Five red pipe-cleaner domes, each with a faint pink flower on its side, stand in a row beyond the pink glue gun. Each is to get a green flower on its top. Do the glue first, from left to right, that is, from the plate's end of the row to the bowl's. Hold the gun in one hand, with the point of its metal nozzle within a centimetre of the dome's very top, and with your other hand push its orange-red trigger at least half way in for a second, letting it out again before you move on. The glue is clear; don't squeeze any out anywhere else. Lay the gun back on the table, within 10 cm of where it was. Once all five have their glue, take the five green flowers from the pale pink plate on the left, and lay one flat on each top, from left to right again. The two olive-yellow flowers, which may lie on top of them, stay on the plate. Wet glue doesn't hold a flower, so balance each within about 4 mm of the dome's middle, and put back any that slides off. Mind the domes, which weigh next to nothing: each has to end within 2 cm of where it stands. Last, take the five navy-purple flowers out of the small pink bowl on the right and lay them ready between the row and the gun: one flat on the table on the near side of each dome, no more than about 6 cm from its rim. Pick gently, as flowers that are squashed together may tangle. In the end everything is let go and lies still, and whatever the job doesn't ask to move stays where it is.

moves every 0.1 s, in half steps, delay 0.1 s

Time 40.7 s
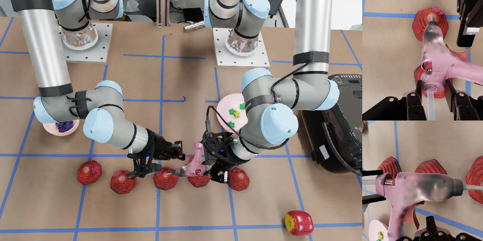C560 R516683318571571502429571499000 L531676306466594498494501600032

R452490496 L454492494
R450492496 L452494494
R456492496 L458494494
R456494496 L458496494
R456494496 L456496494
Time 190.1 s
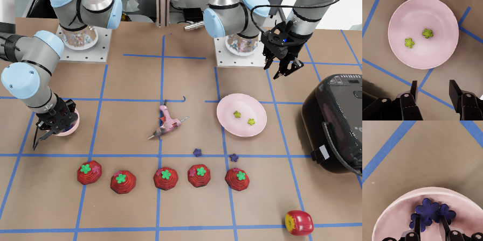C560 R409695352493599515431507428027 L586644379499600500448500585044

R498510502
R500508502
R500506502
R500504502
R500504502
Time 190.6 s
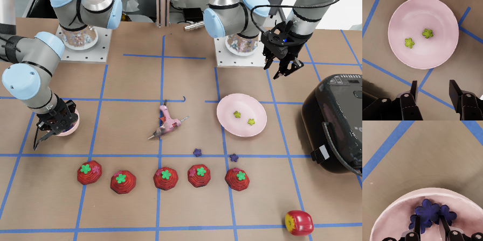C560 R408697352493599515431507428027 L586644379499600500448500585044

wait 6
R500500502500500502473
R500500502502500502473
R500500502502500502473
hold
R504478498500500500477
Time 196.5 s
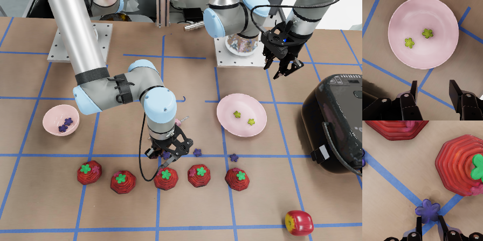C560 R498697327501600500431501427023 L586644379499600500448500585044

R498508502
R500508500
R500508500
R500510500
R500510500
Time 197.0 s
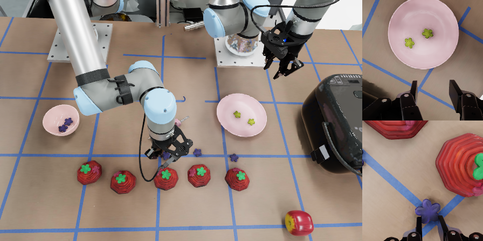C560 R498698327501600500431501427023 L586644379499600500448500585044

R500510500
R500510502
R498510502
R498508502
R498506502
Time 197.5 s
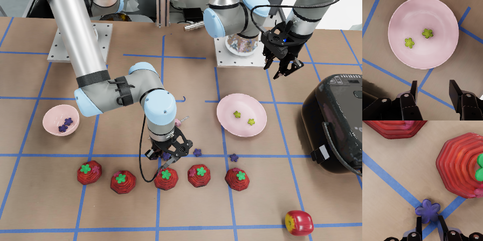C560 R498699327501600500431501427023 L586644379499600500448500585044

R500504502
hold
hold
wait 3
R500500500500500500521
R500498500500500500521
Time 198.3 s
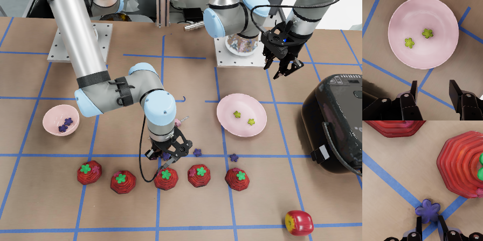C560 R498700327501600500431501427023 L586644379499600500448500585044

R498480500500500500521
R498462500500500500521
R490432502500500500516
R482406504
R472404506
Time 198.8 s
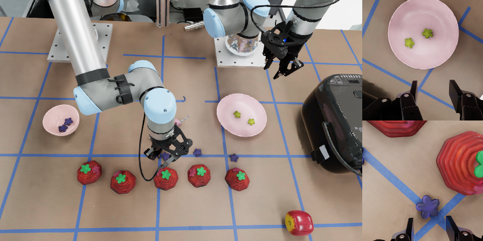C560 R498696327500600501431501427044 L586644379499600500448500585044

R466408508
R472432506
R480456506
R488474504
R494486502
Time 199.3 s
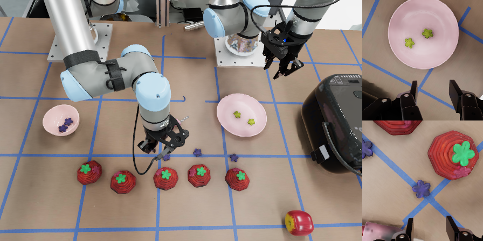C560 R494685328500600501431501427044 L586644379499600500448500585044

R496494500
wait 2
R502504498
R502504498
R502504498
R502504498
hold
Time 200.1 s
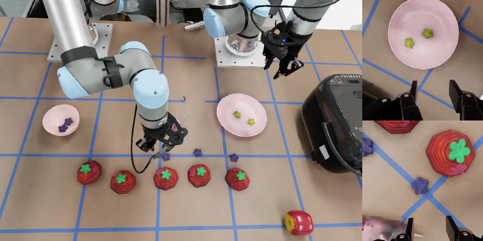C560 R493683328501600500431501427044 L586644379499600500448500585044

hold
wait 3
R486498500498504500500
R450494496496518500500
R392490494492536498500
R326484496486560498500
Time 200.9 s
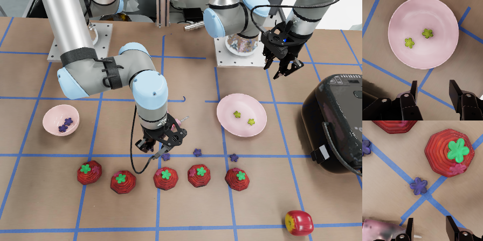C560 R492684328501600500430500429044 L586644379499600500448500585044

R266482508480582496500
R220482530476600496500
R272486532480582498500
R258490558478590496500
R256494584476598496500
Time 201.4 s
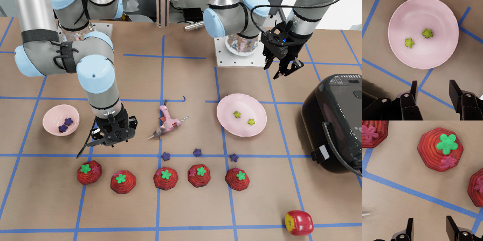C560 R459682329500600490408497462044 L586644379499600500448500585044

R306498572480578496500
R302502594478586496500
R312506610476586498500
R320510622476588498500
R342510620478580498500
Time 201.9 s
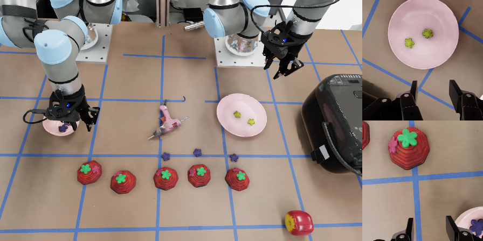C560 R425682343495598479401497511044 L586644379499600500448500585044

R382510600482564498500
R424508570488542498500
R456504542492526500500
R478502524496514500500
R488500512498506500500
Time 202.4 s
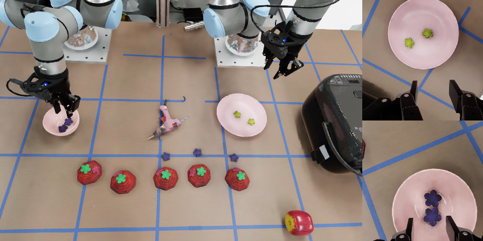C560 R411683355489596474407500536044 L586644379499600500448500585044

R494500506
R496500504
hold
hold
hold
